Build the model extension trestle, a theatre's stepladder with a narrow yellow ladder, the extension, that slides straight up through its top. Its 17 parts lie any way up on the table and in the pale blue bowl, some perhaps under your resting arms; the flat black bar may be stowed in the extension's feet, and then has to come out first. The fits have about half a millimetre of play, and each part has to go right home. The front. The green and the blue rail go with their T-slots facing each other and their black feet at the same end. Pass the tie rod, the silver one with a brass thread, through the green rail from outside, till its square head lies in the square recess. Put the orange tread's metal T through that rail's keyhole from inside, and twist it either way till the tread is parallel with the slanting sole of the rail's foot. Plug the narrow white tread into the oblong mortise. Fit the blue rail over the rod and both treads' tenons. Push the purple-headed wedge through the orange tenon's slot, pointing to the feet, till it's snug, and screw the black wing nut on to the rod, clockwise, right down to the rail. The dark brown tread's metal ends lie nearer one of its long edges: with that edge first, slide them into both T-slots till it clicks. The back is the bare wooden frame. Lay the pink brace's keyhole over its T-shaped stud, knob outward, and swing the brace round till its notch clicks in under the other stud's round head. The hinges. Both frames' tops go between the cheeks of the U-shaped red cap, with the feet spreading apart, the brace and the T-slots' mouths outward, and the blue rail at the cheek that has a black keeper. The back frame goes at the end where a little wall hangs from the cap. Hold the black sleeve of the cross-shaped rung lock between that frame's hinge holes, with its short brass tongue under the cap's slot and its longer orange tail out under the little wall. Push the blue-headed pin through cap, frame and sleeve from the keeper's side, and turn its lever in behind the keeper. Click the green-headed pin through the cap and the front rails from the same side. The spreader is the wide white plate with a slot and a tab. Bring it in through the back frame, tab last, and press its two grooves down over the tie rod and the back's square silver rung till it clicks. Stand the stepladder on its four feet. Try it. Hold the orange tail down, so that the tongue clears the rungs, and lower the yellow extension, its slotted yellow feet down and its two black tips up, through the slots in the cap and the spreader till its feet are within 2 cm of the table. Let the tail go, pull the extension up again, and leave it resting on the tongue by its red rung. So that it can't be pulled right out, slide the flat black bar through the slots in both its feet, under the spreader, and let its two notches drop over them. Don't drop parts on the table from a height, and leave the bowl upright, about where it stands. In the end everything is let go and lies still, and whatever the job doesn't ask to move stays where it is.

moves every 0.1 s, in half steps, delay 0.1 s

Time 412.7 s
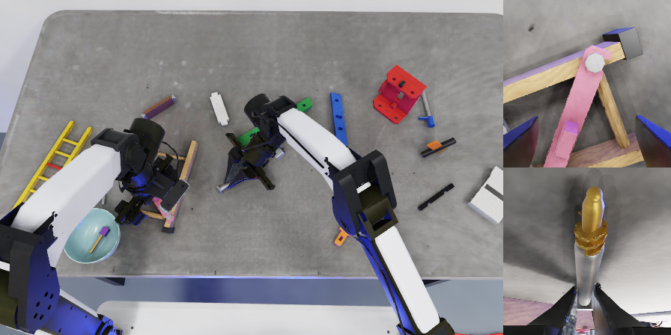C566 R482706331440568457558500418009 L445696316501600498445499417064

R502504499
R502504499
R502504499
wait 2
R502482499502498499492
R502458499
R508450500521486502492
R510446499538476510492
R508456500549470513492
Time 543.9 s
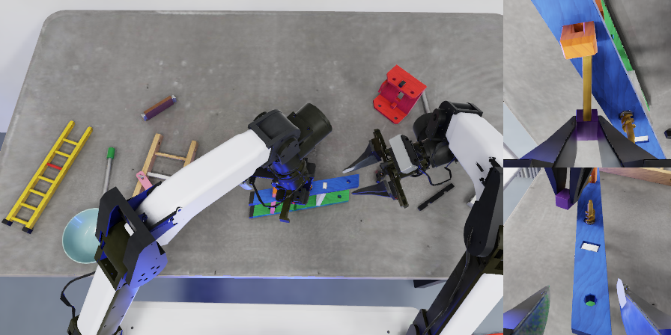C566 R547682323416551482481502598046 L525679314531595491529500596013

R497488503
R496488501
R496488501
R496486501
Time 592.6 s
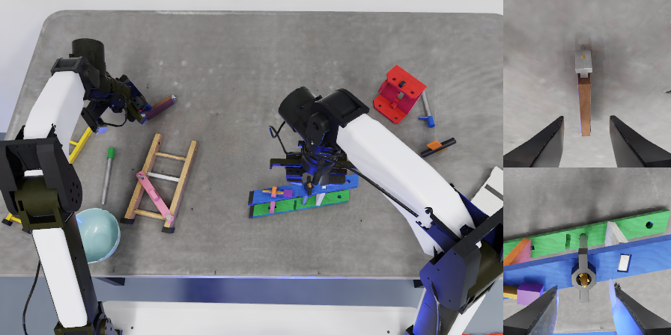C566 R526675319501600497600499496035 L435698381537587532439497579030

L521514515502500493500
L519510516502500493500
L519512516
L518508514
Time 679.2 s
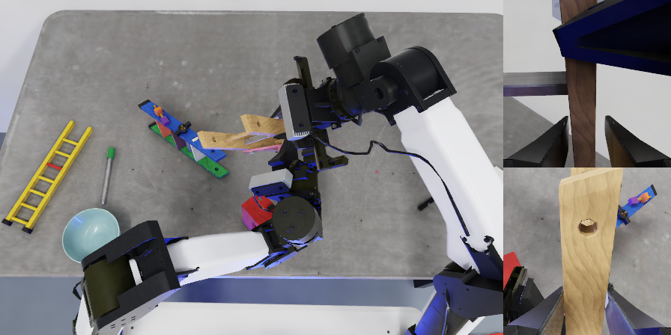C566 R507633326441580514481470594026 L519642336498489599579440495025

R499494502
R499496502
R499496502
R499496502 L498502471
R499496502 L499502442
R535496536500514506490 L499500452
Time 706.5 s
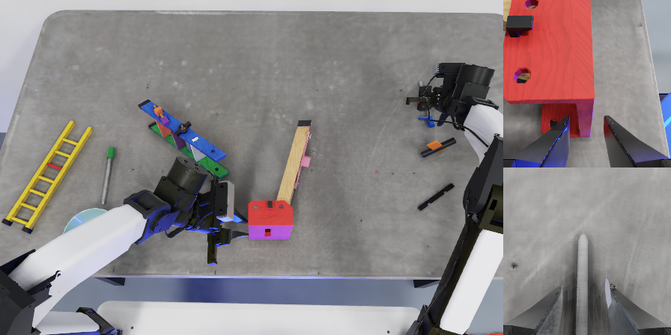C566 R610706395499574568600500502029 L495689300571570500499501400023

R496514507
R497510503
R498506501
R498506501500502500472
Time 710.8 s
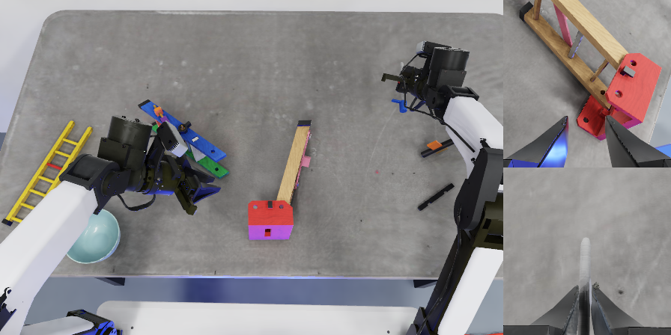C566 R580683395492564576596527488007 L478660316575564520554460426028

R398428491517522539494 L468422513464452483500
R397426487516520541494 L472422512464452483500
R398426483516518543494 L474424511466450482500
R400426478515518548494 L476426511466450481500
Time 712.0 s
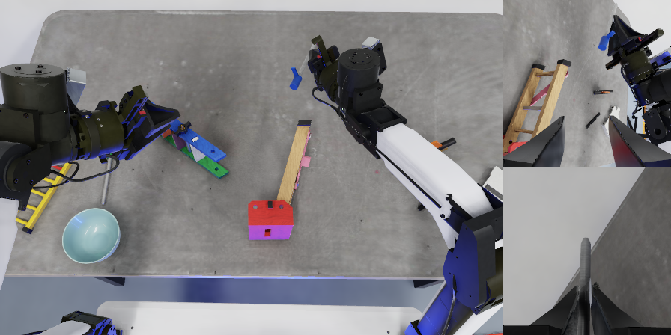C566 R519645378466531589530593479007 L469615324566551555549415519029

R410420459500506560494 L502428516479454460500
R412416458498504561494 L511428524480456458500
R413414456499502563494 L517428531481458455500
R418414452496500561495 L524456541486468464500
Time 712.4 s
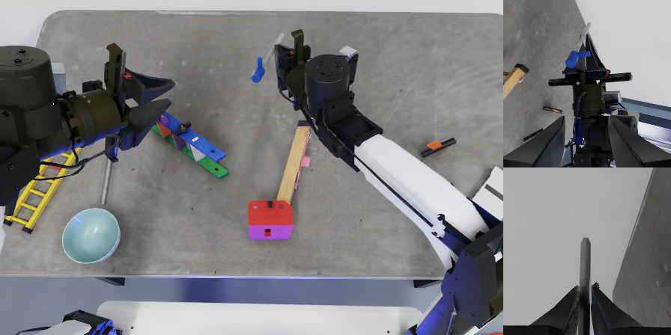C566 R501631370457519588494597476007 L473602328563541565519410538029

R418412450494498562495 L529478546491478475500
R424414451494496560495 L519492532496488487500
R430418451491496558495 L506494513500494494500
R449438460492498546495 L499494502
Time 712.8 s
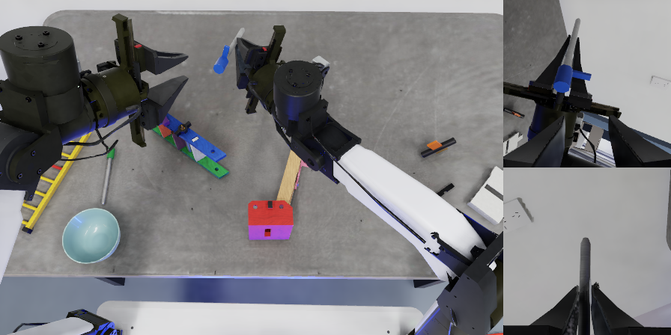C566 R487618361450508586464589471007 L476601333562538568509410543029

R462452469493498535495
R486474487497500518495
R499486496500502506495
R504492501
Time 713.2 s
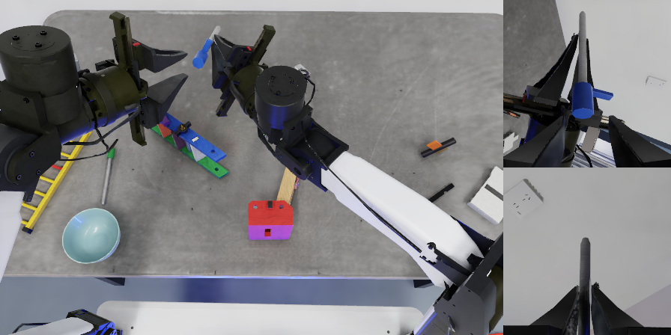C566 R482613357448503585452582468007 L476601333562538569508410542029

R504492501
R504494501
R504494499
R504494499
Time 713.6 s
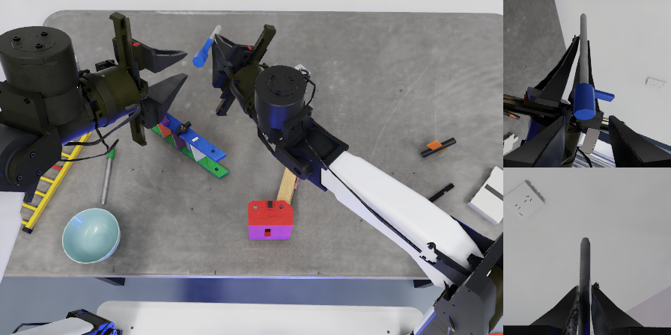C566 R482613357449503586452582469007 L476601333562538569509409542029

R504494499
R504494499
R504494501
R504494501
R502496499
R502494499
R504494499
R502494499
R502496499
R502496499
R502496499
R502494499
R502494499
R502496499
R502496499
R502496499
R502496499
R502496499
R502496499 L507506510
R502496499 L514510519
L514512519498498501500
L513510517
L512506513
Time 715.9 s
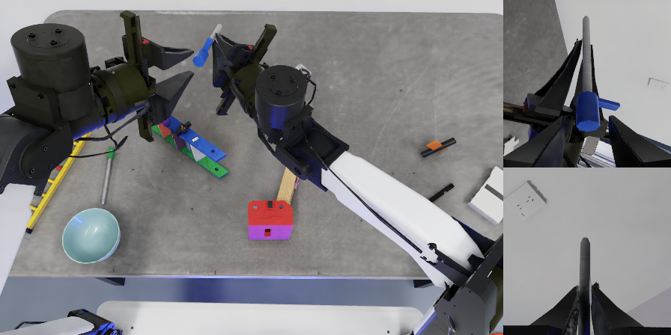C566 R482612357449503586452582469007 L479603336561539569510410542029

L510506514
L510504514
L507502510
L507504510
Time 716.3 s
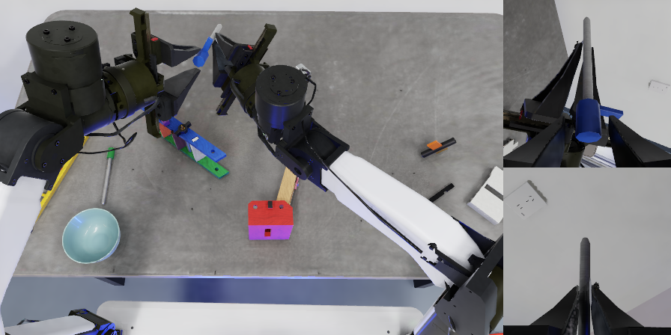C566 R482612357449503586452582469007 L480604338561539569509410542029

L509504510
L509502510
L504500507
hold
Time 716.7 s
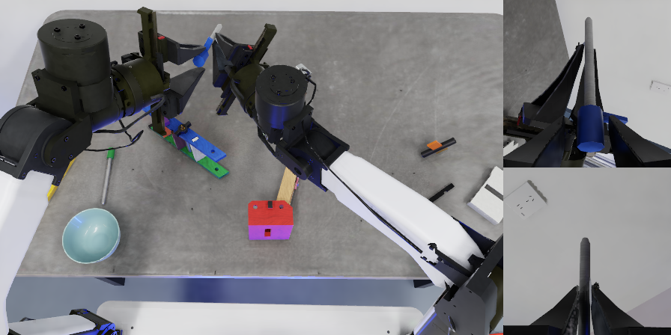C566 R482612357449503586452582469007 L482605340561539569510410542029

L501498502500500500470
L501498502500500500470
L500500500499500498484
L500500500499500498484
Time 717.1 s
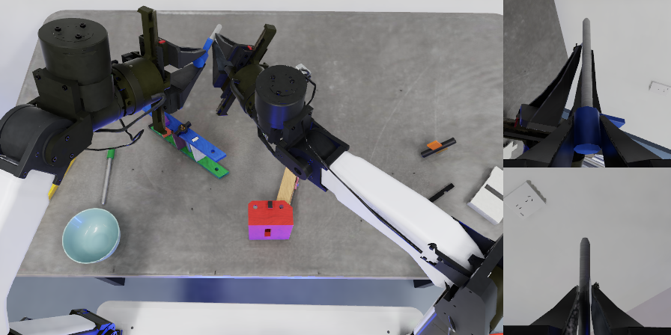C566 R482612357449503586452582469007 L482605340561538569509410542017

L500500500500500500484
hold
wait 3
R501500502499500502517
R500498500501500502517
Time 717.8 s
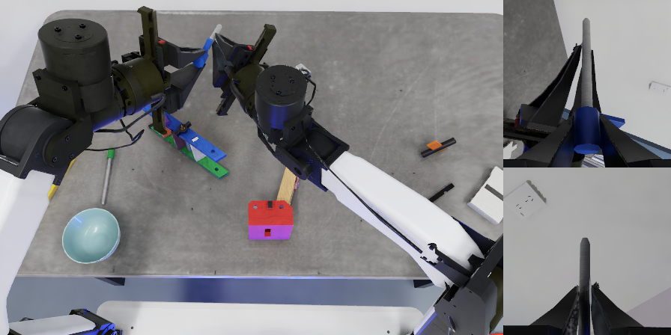C566 R482612357449502586451582469015 L481605340561538569509410542017

R500500500500500500513
R500504500
R500506500
R500508500
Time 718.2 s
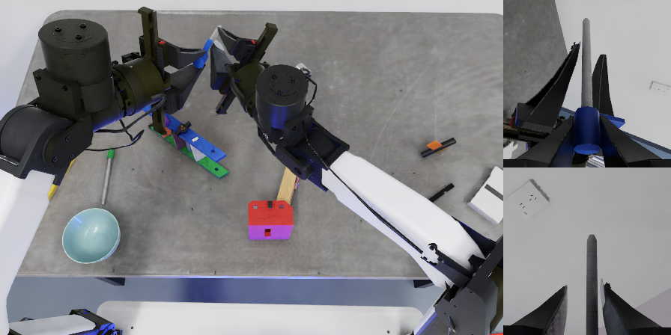C566 R483611357449501586451581469022 L481605340561539569509410542017

R500508500
R513504478
R526502453
R545512454495502491500
R555528466493504481500
R569560504488512464500
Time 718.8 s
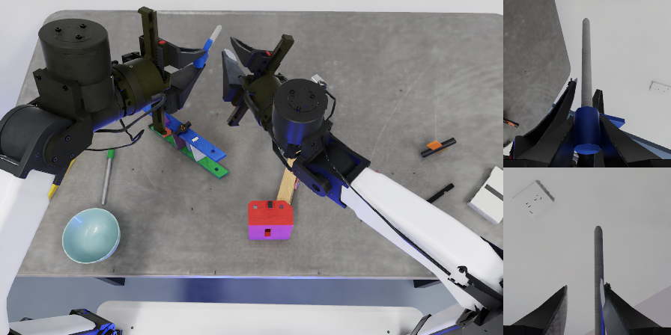C566 R491611349450504587452582469022 L481605340561539569509410542017

R579582530483516453500
R586594542479516448500
R586596540477512446500
R589590537473510449500
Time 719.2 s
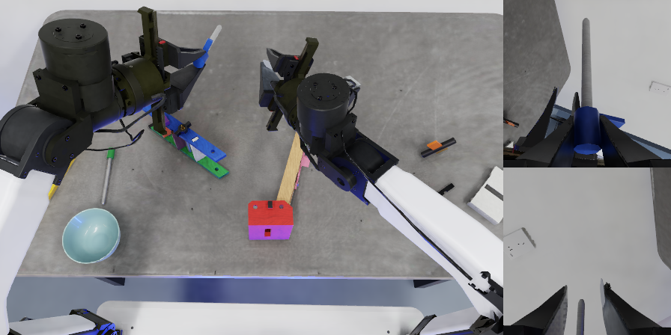C566 R507624357465525590473589464022 L481605340561539569509410542017

R588586534472508452500
R591586529470508452500
R594586524468506453500
R598582516467504455500
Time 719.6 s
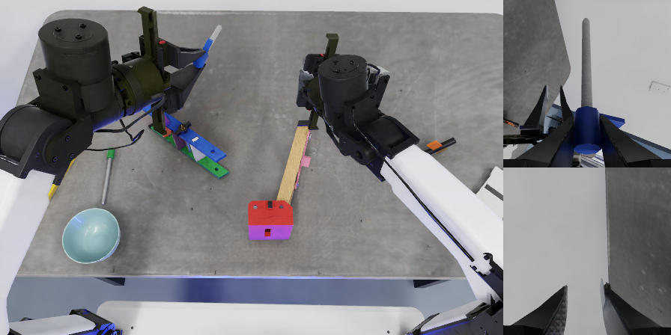C566 R524638364481547586494587451022 L481605340561539569509410542017

R599580512464504458500
R601576505462502461500
R604576500459502464500
R606574491457500466500
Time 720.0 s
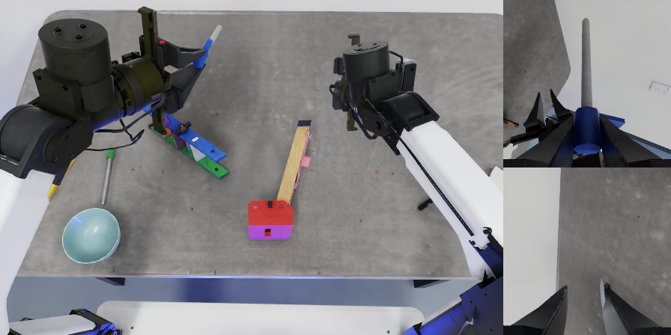C566 R543650367498567574510574434022 L481605340561539569509410542017

R606572485456500469500
R606570477453498472500
R607566473451498474500
R606566464449498479500
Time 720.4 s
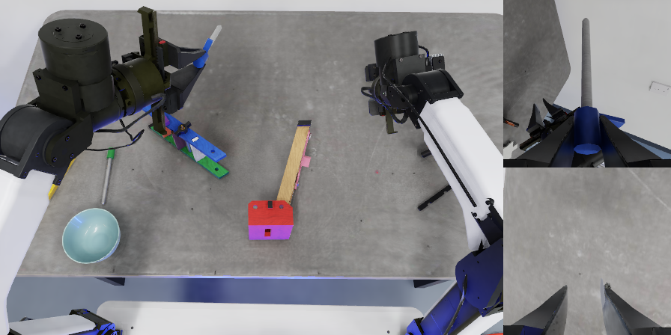C566 R566662366514584552520549415022 L481605340561539569509410542017

R605564458448498483500
R603562451447496488500
R602560447447496490500
R595560445449496495500
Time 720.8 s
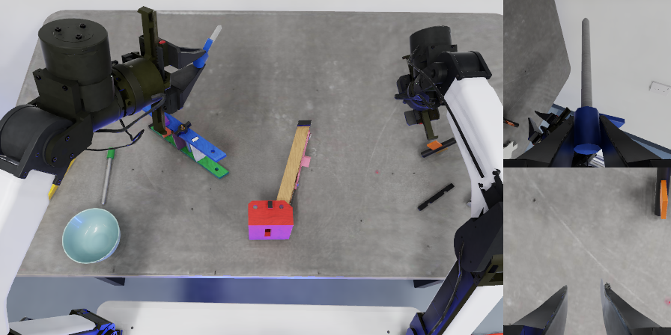C566 R584671360520594529522524406022 L481605340561539569509410542017

R586562445452496499500
R562558456463496502500
R541552468474496503500
R516532481484496502500
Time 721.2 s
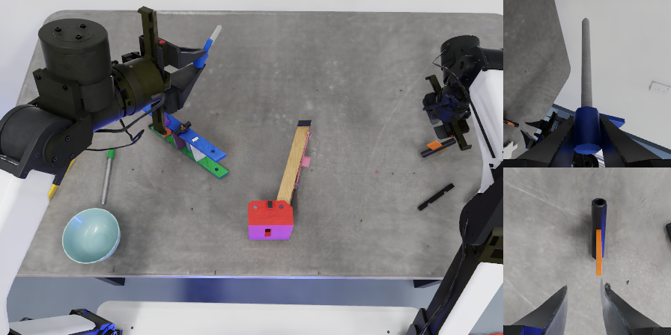C566 R598681354520598508523503403022 L481605340561539569509410542017

R503518487490498503500
R497510488492498502500
R497508488494498502500
R497508488494498500500
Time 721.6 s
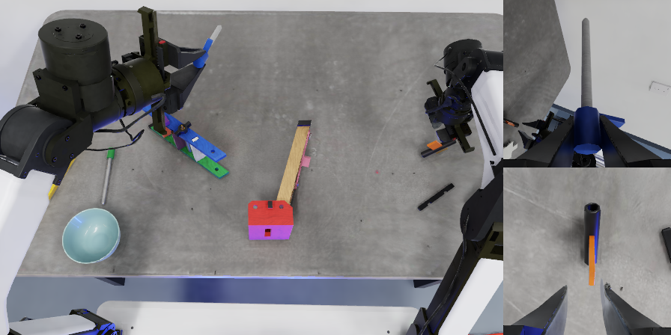C566 R599682354520598507523502403022 L481605340561539569509410542017

R497508490494500500500
R497506490
R497506490
R499506490494498500500
R499506490494498500500
R499506490
R499506490
R499506490
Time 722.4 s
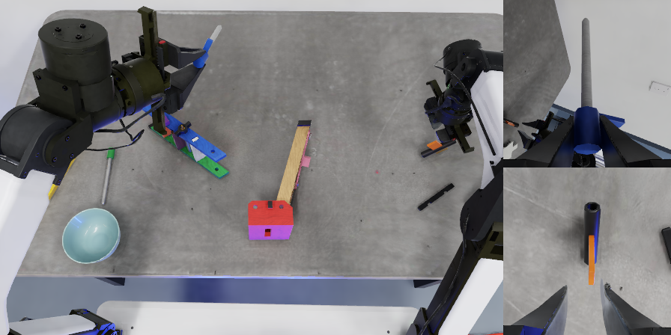C566 R598682353520598506524501403022 L481605340561539569509410542017

R500506492
R498504494
R499502496
hold
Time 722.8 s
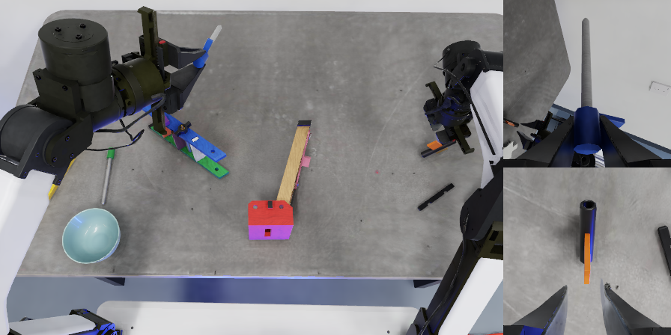C566 R598683352520598505524500403022 L481605340561539569509410542017

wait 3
R503520497
R508534500
R507528504
R510524506
R509524504
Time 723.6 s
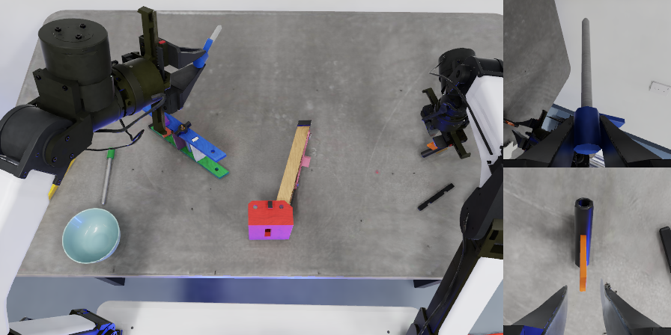C566 R599689352520598504524499403022 L481605340561539569509410542017

R509524504
R507518504
R505514505
R505514503
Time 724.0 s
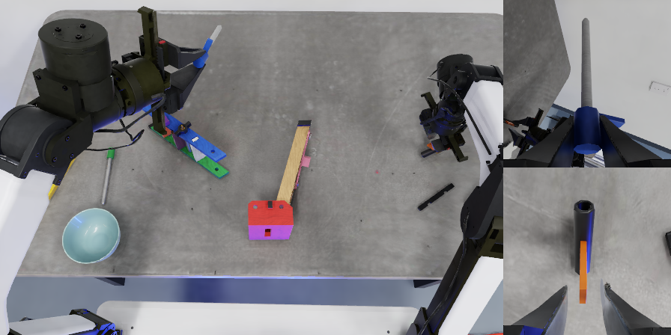C566 R600692352520598504524499403022 L481605340561539569509410542017

R507516502
R507518502
R507512502
R505506503
